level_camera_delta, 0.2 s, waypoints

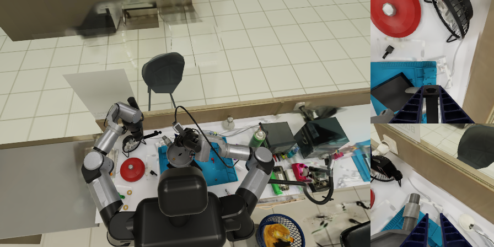R -76 1068 562, -53 58 61, 70 -10 70, 19. L -278 1087 550, 1 100 3, -17 -3 98, 24. Camera 1323, -2 86 51, 100 2 0

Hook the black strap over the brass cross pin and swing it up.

R449491488517481505501 L500500500500500500476
